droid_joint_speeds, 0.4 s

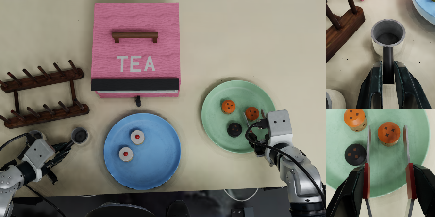R joints -8 -74 -9 -8 75 64 2, 284 -282 63, 58 14 -80, 18 -98 -4, 50. L joints 16 55 10 -21 -31 19 -40, 236 196 27, 56 -57 -60, -71 -70 0, 12. Camera 93 -53 930, 27 1 -96, 4 -100 0

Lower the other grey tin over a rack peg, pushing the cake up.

[-0.01, 0.00, 0.00, 0.00, -0.01, 0.00, 0.00, 0.45, 0.00, 0.00, 0.00, 0.00, 0.01, 0.00, 0.00, 1.00]
